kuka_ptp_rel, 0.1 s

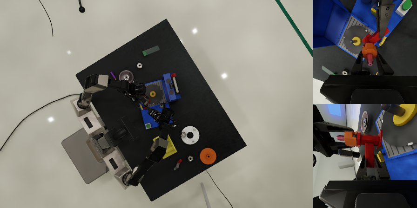R joints 35 120 -109 29 46 15, 347 61 111, -26 90 -36, 26 -30 -92, 22. L joints -37 92 -91 42 1 45, 360 122 153, 22 -37 -90, -95 -28 -11, 38. Camera 382 -31 1459, 3 5 -100, 85 -52 0

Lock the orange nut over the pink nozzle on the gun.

R: PTP_REL {A1 0.00, A2 0.00, A3 0.00, A4 0.00, A5 -0.07, A6 0.00}
R: GRIP(0.0)
L: PTP_REL {A1 -0.35, A2 -0.18, A3 0.02, A4 0.10, A5 0.58, A6 -0.50}
L: GRIP(0.0)
